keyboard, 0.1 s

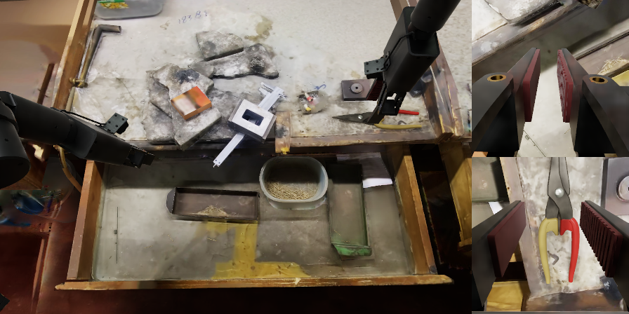R 261 594 409, 1 100 6, 10 -6 99, 47. L -215 603 310, 20 94 29, 86 -2 -51, 15. Camera 656, -4 89 45, 100 4 0

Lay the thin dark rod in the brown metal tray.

L> x1
